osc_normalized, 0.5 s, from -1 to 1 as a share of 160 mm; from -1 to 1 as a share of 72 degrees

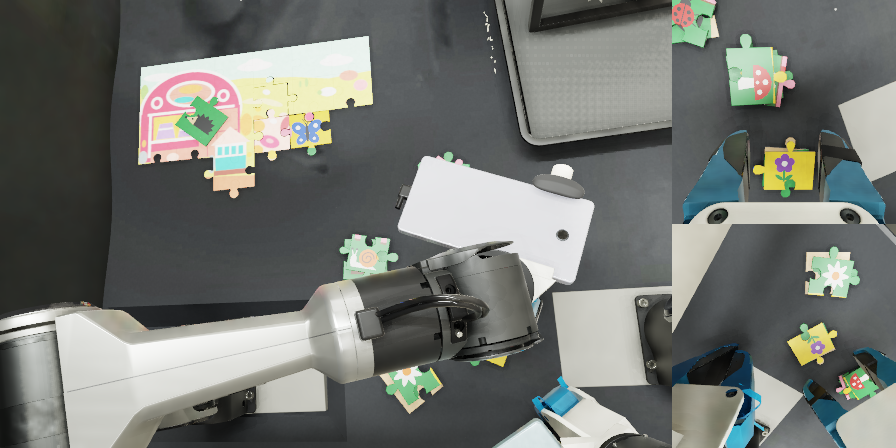R -74 -113 47, 9 15 -98, 83 53 15, 0. L 52 -69 38, 11 -14 -98, -42 -90 8, 62. Camera 1 0 703, 23 14 -96, -9 -98 -16

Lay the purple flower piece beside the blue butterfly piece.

[0.000, 0.000, 0.000, 0.000, 0.000, 0.000, 1.00, -0.022, -0.017, -0.029, 0.013, 0.004, -0.009, 0.05]
